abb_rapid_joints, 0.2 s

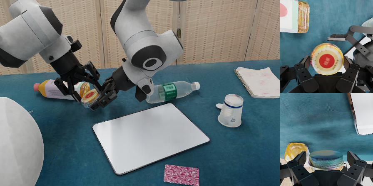R joints 21 39 5 -108 90 142 -1, 567 130 53, 11 77 -63, -99 14 1, 85. L joints 20 31 -22 -117 -26 139 -16, 572 150 71, -7 -48 -88, -13 -87 48, 70. Camera -158 51 522, 85 -8 -53, -9 -100 0
T_ROB_R: MoveAbsJ [21.1,39.3,5.2,-108.5,90.0,142.2,-0.8], vmax, fine, tool0;
T_ROB_R: g_MoveTo 85.0;
T_ROB_L: MoveAbsJ [19.8,30.8,-22.5,-117.2,-26.4,138.8,-15.8], vmax, fine, tool0;
T_ROB_L: g_MoveTo 70.1;

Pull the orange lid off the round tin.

T_ROB_R: MoveAbsJ [21.2,40.0,5.4,-107.9,90.5,142.5,-1.4], vmax, fine, tool0;
T_ROB_L: MoveAbsJ [20.1,30.4,-22.7,-117.5,-26.7,138.5,-15.6], vmax, fine, tool0;
T_ROB_L: g_MoveTo 30.0;
